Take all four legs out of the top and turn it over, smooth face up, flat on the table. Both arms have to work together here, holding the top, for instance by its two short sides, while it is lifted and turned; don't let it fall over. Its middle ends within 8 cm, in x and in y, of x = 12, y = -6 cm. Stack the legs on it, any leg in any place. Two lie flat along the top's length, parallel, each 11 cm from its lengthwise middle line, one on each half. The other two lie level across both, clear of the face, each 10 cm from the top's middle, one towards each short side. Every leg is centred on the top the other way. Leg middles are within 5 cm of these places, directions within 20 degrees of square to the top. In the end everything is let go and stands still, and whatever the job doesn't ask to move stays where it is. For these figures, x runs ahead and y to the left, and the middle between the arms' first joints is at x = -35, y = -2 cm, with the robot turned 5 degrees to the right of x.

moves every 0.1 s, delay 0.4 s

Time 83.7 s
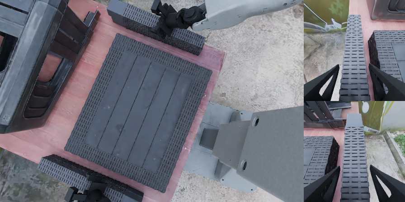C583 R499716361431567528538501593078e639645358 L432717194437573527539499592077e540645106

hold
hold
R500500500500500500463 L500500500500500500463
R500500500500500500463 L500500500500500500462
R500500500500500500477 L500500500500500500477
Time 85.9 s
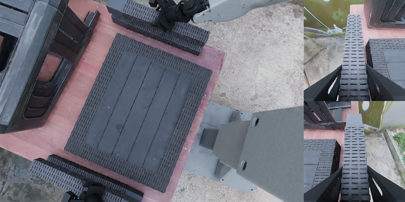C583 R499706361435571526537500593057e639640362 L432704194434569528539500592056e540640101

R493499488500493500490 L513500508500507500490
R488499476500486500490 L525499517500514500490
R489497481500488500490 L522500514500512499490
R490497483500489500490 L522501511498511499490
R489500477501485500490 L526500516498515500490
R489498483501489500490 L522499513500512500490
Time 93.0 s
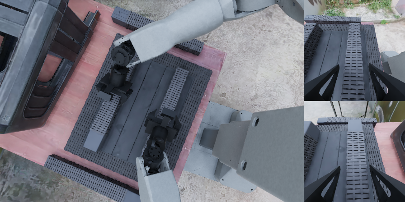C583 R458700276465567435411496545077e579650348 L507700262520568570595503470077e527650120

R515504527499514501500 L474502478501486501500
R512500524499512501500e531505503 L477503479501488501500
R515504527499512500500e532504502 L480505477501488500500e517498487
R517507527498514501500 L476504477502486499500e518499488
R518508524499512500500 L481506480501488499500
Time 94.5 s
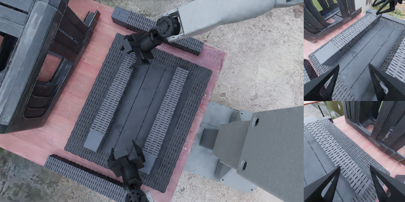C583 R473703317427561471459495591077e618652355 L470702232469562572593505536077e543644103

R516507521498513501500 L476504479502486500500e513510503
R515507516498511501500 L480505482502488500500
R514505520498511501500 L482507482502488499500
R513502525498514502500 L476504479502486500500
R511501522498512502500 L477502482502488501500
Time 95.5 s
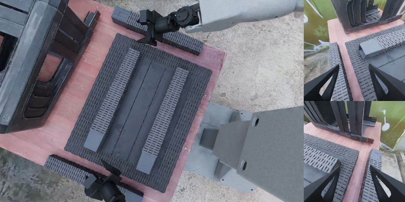C583 R484704347417556507506496600077e636654349 L443702210437557552566504575077e550649104

R512504521498513502500 L478504483502488500500e507516515
R511516515497510499500 L484517487501490498500
R510524514497509497500 L488526489500491496500
R506519512498507498500 L490519492500494497500
R503518505498503498500 L494515499500498498500
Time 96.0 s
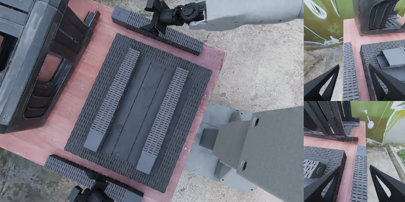C583 R490703360419552526529498596077e641658344 L429702199425554537546502589077e552654109

R501517501498501498500 L497514502500499498500
R500516501498501498500 L497515500499499497500
R499513499498500498500 L499514501
R499511499 L499511502499500498500
R499508500499501499500 L499508501
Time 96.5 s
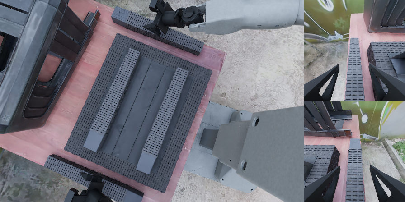C583 R494713364424557531537500593077e641661340 L427713195425559531538500592077e552659114

R499507500 L498506501
R498507499499500499500 L499506501500500499500
R499507500 L499508501
R499506501499500499500 L499507502500500499500
R499503500 L499503502
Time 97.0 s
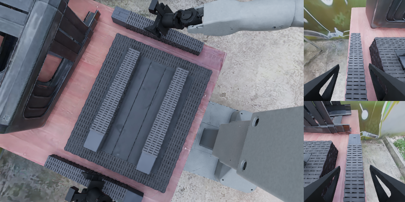C583 R494718364425559530538500593077e640662339 L426719195427562529538501593077e552660117

R498501499
R498500499 L499499501
hold
hold
hold
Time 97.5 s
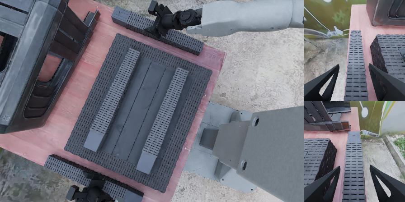C583 R494721364426561530538500593077e639662338 L426721195428563529537500593077e551661118

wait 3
R502509498 L501505503500500499500
R504517497 L502509505501501499500
R504515498 L502508505
R503510499 L501509502
R502506501 L500510500
R502506500500500500500 L500510500
R501505500 L500509501
R502505501 L500507501
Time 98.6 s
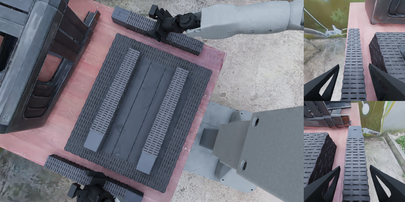C583 R495727363427562529537501593077e639663337 L427725197429563530538499592077e551662119

R501504500 L499506500
R501504500 L499507500
R501504500 L500507500
L500503501
hold
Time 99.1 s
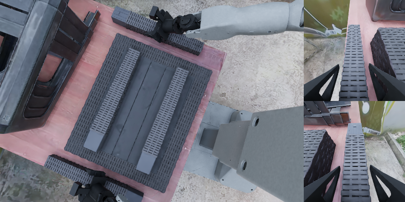C583 R495729363427562528538502593077e638664336 L427729197429563530538499592077e551663121

hold
hold
hold
hold
R500500501500500500463 L500500500500500500462
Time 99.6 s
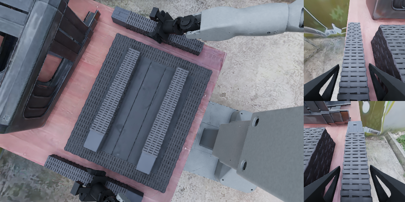C583 R495730362427562528538502593077e638664336 L427731197429563530538499592077e551663121

R501500501500500500463 L499500499500500500462
R501500501500500500477 L499500499500500500476
R501500501500500499484 L500500500500500500486
R500487501500500500484 L500491499500500500486
R500474501500500500484 L500481499500500500486
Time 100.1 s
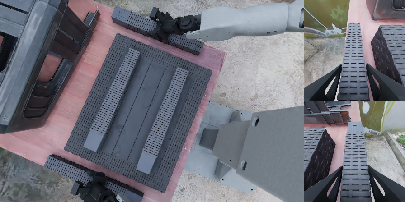C583 R495730363427562529538502593058e639664336 L427731197429563530538499592056e551663121

R501460499500500501490 L500468500
R498444503502500504490 L497459497501500503490
R499439503502500503490 L497452496501500504490
R500439500502500503490e511492506 L500451496501500504490
R499437500502499504490e509494504 L501449499501500504490e506493488
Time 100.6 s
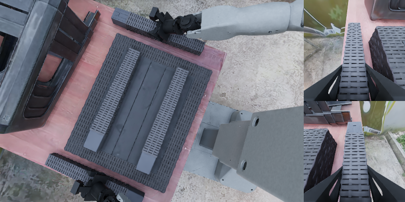C583 R496726361428563528537502593058e640663337 L428728198430564531539498592055e551662120

R499437499501499503490 L502451499501500504490e507495490
R500463498 L502463499
R500486499 L504477501
L502486498500500501490
L500488497
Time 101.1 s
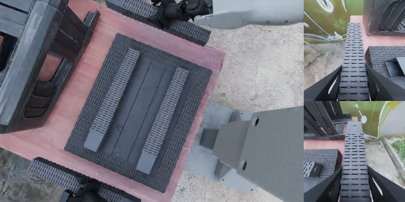C583 R495694363425559530538502593058e645659340 L426700197425558531538499592055e552658114

L500489498
R499497499 L500489498
R499497500 L500490498
L499490498
L500491498500500501490
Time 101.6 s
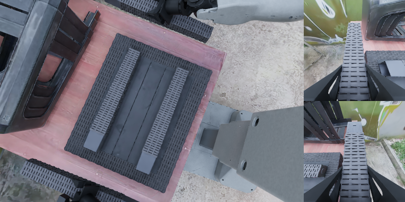C583 R495691363424559529537502593058e645658342 L427692198424557533539499592055e553657112

L500492498
L500495498
L500497498
L500498499
L500498499
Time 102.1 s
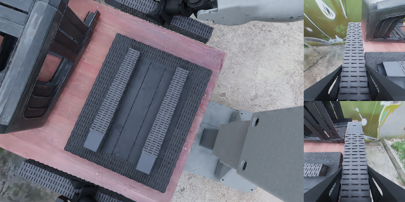C583 R495691362424558529537502593058e645658342 L427689198424556533539499592055e552656111

L500498498
L500499498
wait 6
R498499485 L508498512
R496498470 L517497523499499501490
R495498460499500501490 L523498532
R493499455 L527501537
R493497459 L524500533
R492496462 L521497529
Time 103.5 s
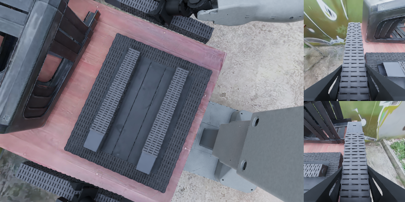C583 R496689361425558531539500592058e645659341 L428687198423555531537501593055e553656111

R492493464 L522498530
R492494463 L523498531499501499490
R492495461499500502490 L523498532
R492496462 L522497533
R492498460 L520496533
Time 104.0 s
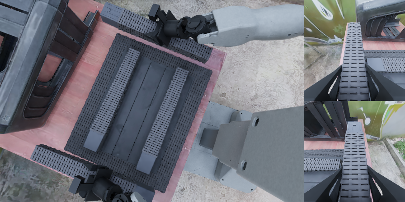C583 R493689339424558530538502592058e642666331 L441687214423556531537501593055e557663119

R492498461 L520496532
R492496462e490517466 L521496532500500501490
R492496461e490517462 L521497533
R493498459 L521498533
R493504460 L521501533500501499490e515516532
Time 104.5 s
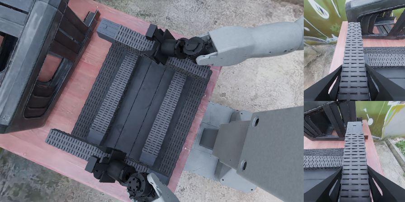C583 R491689321424557530538502592058e638672321 L452687228424557530538502593055e560669128

R493507463498499499490 L519504530499501498490e517516534
R494508472e492511464 L518507527
R495504483e496508468 L511505516
R498509491499501498490 L508511508499500497490
R500515492498499496490 L503514503498499497490e509505512
